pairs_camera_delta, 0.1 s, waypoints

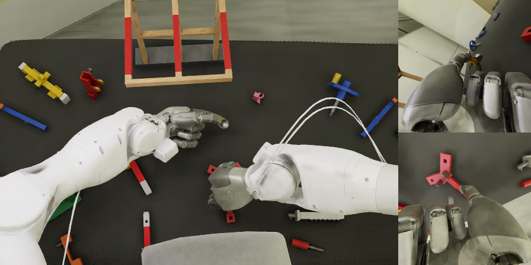R 69 140 965, -3 2 100, 99 -10 3, 30, tips -49 -72 197, -47 -108 197, -28 -73 99, -8 -77 94, 10 -85 84. L 47 -28 980, 99 9 -4, 3 3 100, 20, tips -46 79 192, -47 107 191, -28 77 99, -7 79 94, 11 85 83. Camera 1015, 0 -32 -95

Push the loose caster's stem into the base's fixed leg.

R: position x=+0 y=+0 z=+13 rotation rx=-0.2 ry=-0.1 rz=-0.3 grip=-1 index index_x=+0 index_y=+0 index_z=+0 | L: position x=+0 y=+1 z=+1 rotation rx=-0.3 ry=-0.5 rz=+0.0 grip=-20 thumb thumb_x=+0 thumb_y=+0 thumb_z=+0 index index_x=+0 index_y=+0 index_z=+0
